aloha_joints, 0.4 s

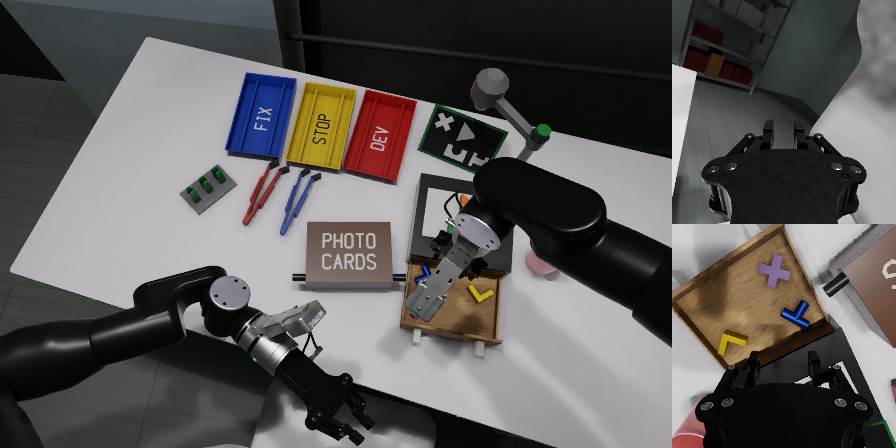R joints 111 32 -124 -97 8 -8 58, 414 -144 119, 4 -1 -100, 45 90 1, 44. L joints -20 53 60 -115 -52 14 -59, 131 -48 167, -44 -90 -1, -80 39 46, 20. Camera 151 -11 855, 36 9 -93, 24 -97 0
[-0.348, 0.933, 1.052, -2.008, -0.915, 0.251, -1.032, 0.29, 1.939, 0.551, -2.170, -1.692, 0.133, -0.132, 1.020, 0.65]

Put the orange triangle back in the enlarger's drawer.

[-0.348, 0.933, 1.052, -2.008, -0.915, 0.251, -1.032, 0.29, 1.879, 0.461, -2.143, -1.340, -0.199, -0.650, 0.842, 0.66]
